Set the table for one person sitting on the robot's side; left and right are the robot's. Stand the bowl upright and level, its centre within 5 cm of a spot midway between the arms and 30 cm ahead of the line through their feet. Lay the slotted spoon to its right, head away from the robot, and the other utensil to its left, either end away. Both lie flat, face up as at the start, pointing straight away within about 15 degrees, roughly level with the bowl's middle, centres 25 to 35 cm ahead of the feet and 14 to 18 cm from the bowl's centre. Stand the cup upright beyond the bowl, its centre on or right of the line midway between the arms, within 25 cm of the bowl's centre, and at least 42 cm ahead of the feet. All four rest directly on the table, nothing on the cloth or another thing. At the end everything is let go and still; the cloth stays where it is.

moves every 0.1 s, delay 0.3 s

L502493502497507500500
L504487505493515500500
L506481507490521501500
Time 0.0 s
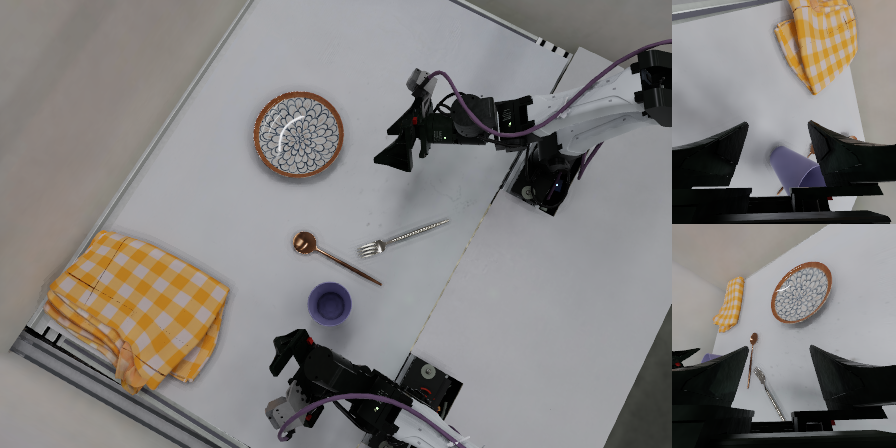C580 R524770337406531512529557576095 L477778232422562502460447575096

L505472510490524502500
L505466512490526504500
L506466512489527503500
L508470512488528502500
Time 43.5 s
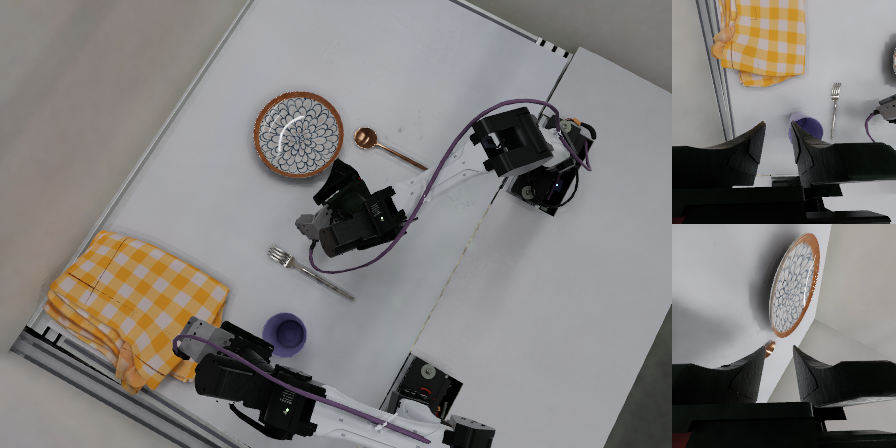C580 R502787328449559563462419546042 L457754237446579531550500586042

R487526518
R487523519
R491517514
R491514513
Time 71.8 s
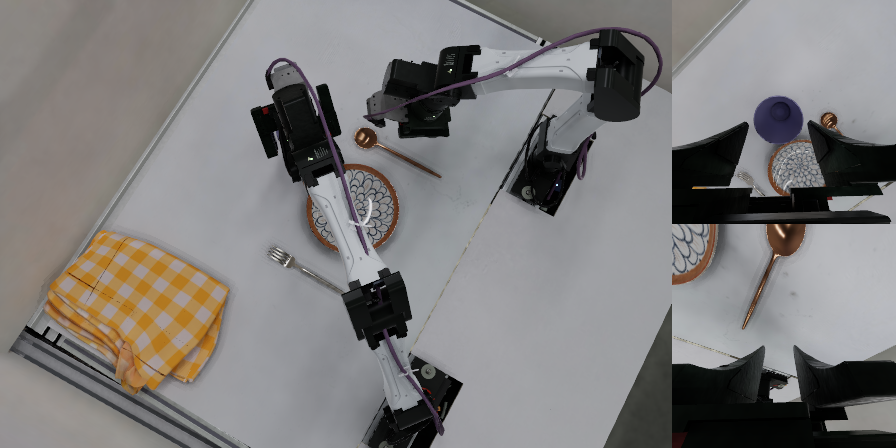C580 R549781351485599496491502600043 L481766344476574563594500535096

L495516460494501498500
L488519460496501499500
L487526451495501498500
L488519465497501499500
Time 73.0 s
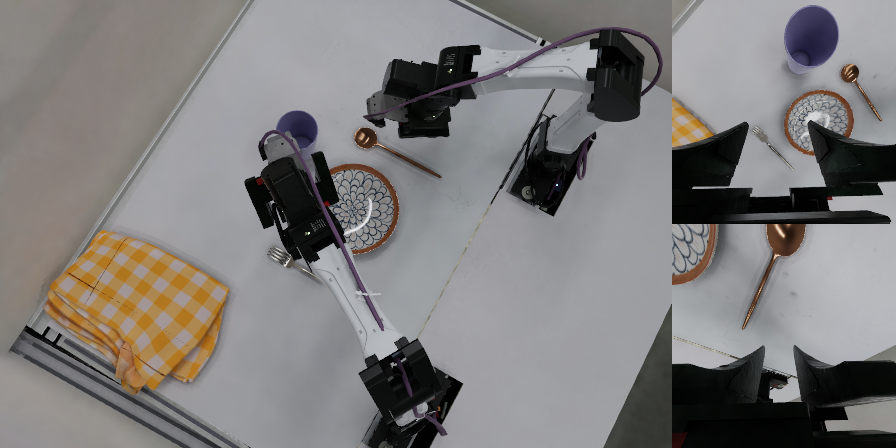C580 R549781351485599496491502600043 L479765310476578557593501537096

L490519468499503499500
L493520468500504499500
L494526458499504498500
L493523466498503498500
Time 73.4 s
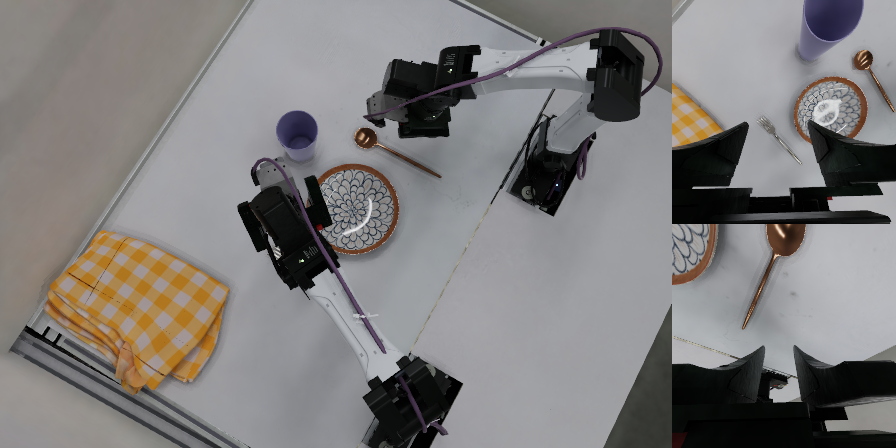C580 R549781351485599496491502600043 L476767299476578558593501538096

L492521467499503499500
L494522468499505499500
L495527458498505497500
L495524465498503497500
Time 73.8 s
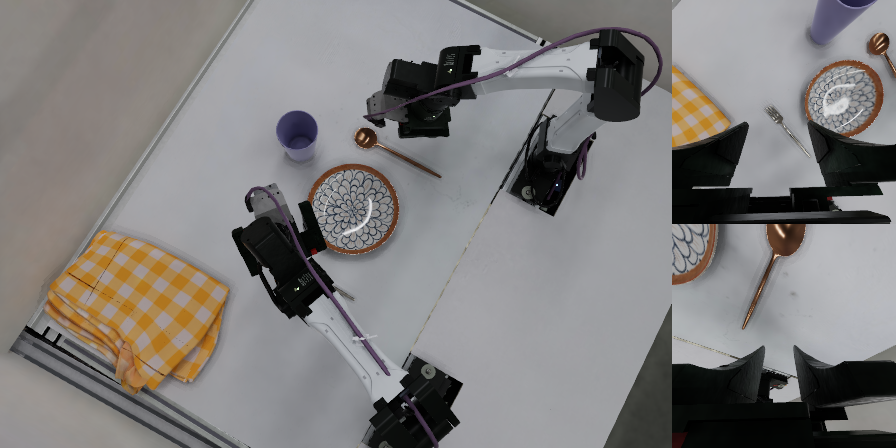C580 R549781351485599496491502600043 L474769289475578558592502538096

L495522467499504498500
L499524466499505497500
L499526461499505497500
L497524465498504497500
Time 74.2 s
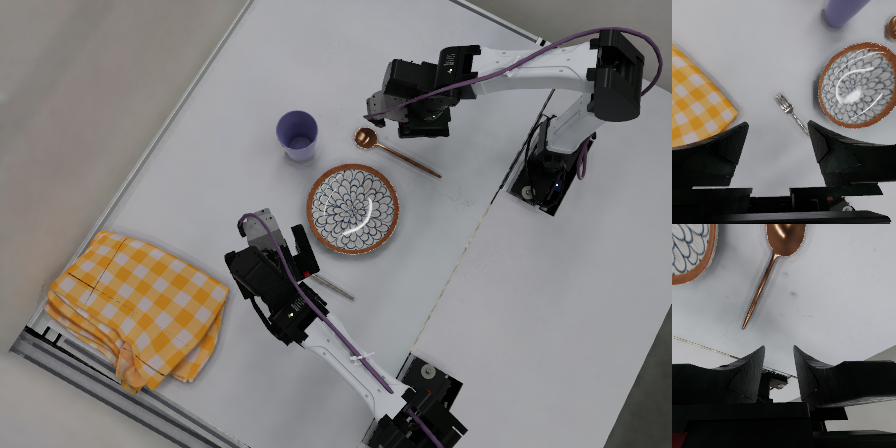C580 R549781351485599496491502600043 L470772278474578557592503539096

L500522472499505497500
L503522478499506496500
L505523477499505495500
L504522478499504495500
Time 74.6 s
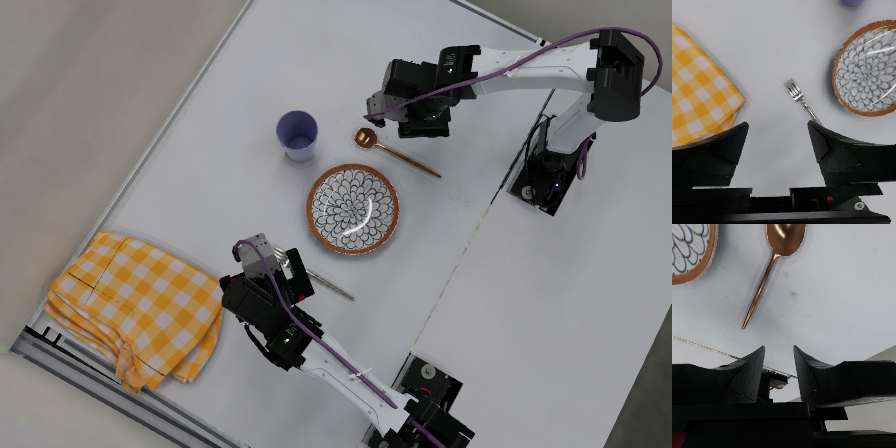C580 R549781351485599496491502600043 L468774268473578557592504539096

L506521481499504495500
L507521484499504494500
L509521485499504494500
L509522485499504493500
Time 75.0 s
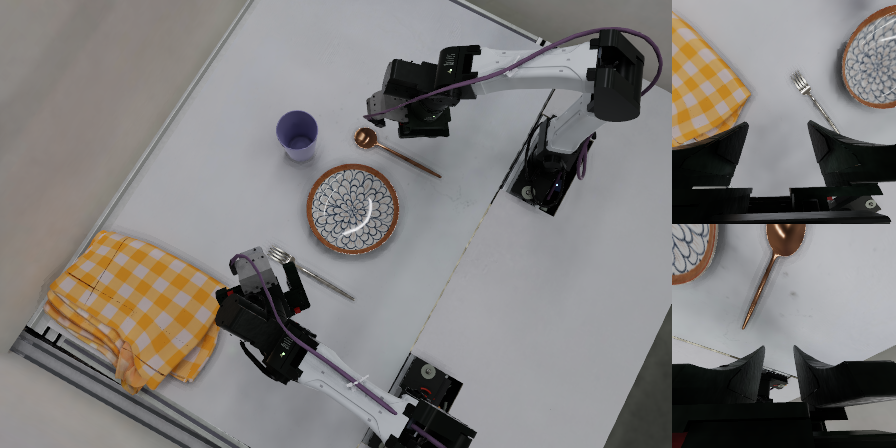C580 R549781351485599496491502600043 L466775263473577558593505538096

L510522485499503493500
L510522485499503493500
L511521488498503493500
L512520491498503492500
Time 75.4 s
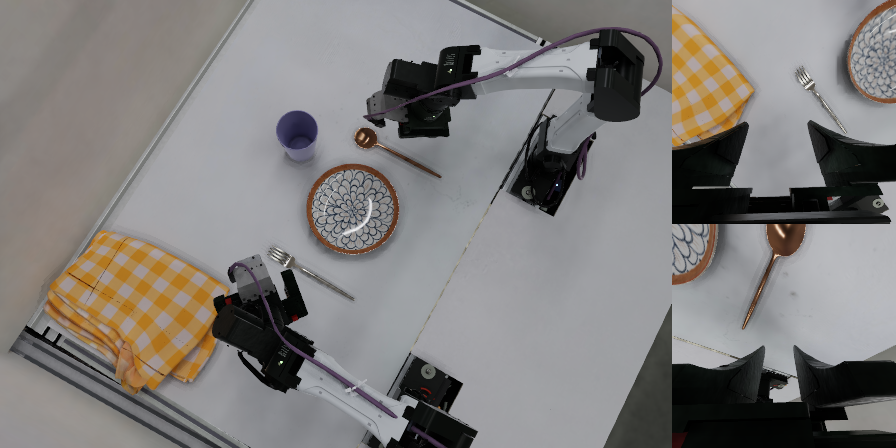C580 R549781351485599496491502600043 L464776259472577558593506537096

L513520494499503492500
L513520494499503492500
L512519494499502492500
L512519494499502492500
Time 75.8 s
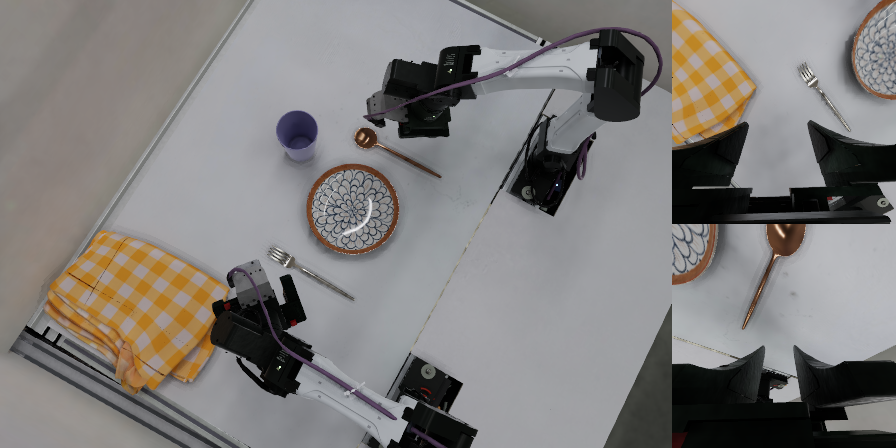C580 R549781351485599496491502600043 L464776258472577558593506536096

L511518494499502493500
L509515496499501494500
L505511498499501496500
L502508500499501497500
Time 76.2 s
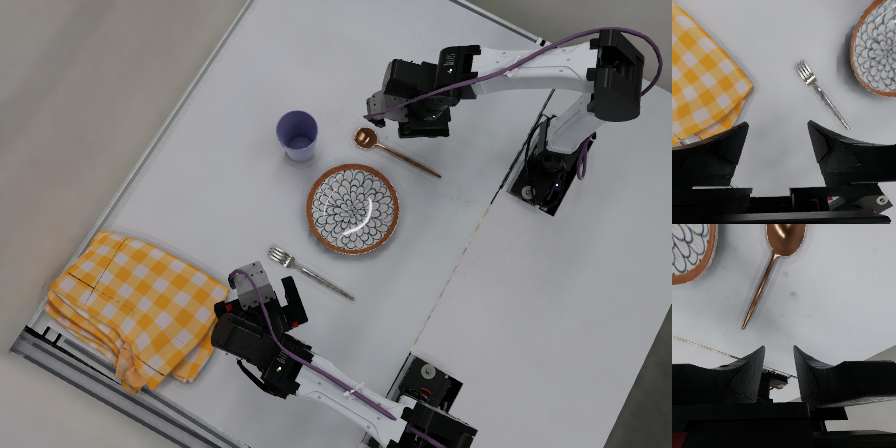C580 R549781351485599496491502600043 L465778257475577558593504535096

L500504500
hold
L499498500
L498497501
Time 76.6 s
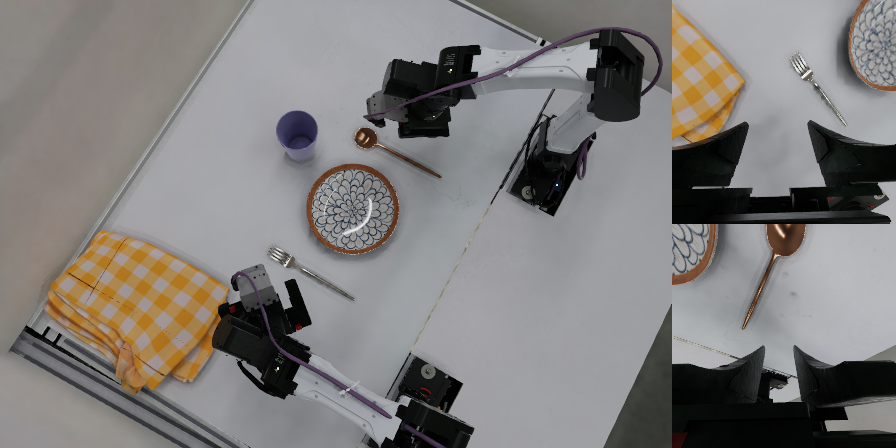C580 R549781351485599496491502600043 L467781256479579558594500534096

L498497501
L498497501
L498498500
L498497501
L498498501
L498498500
L498498501
L498498501
L498498500
L498498500
L498498500
L498498501
L498498501
L499498500
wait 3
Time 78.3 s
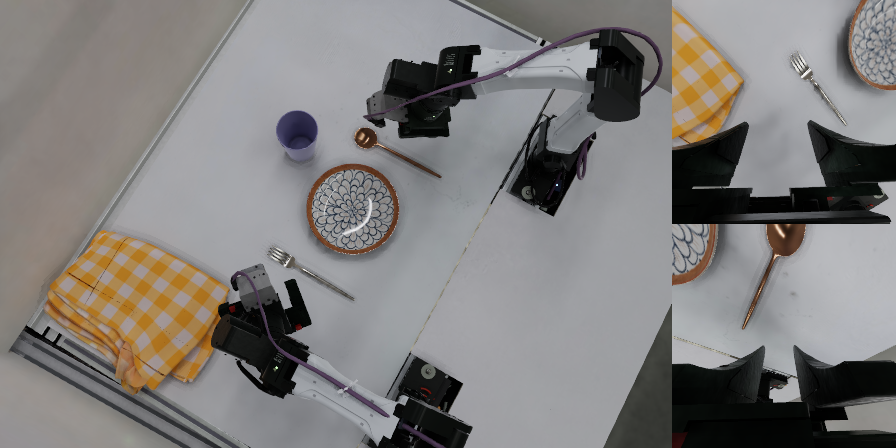C580 R549781351485599496491502600043 L467781256480579558594500534096

hold
hold
hold
hold
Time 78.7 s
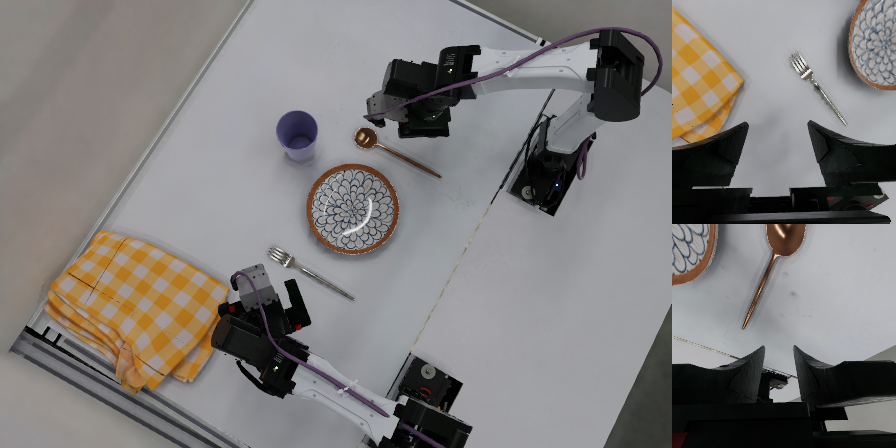C580 R549781351485599496491502600043 L467781256480579558594500534096

done
